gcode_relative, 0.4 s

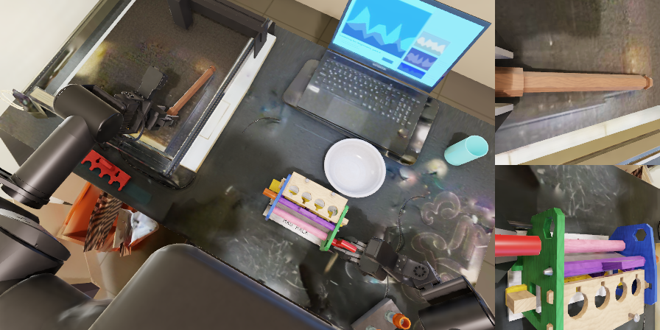R 303 -197 57, 0 69 -73, 100 1 1, 18. L 397 423 51, 48 -6 -87, -14 -99 0, 46. Camera 166 16 899, 24 13 -96, 49 -87 0

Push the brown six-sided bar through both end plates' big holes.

T1 G91 G1 X0.0 Y0.0 Z0.0 A0.0 B0.0 C0.0 S0.0
T2 G91 G1 X1.3 Y-0.8 Z-1.1 A-0.1 B0.1 C-0.3 S1.9
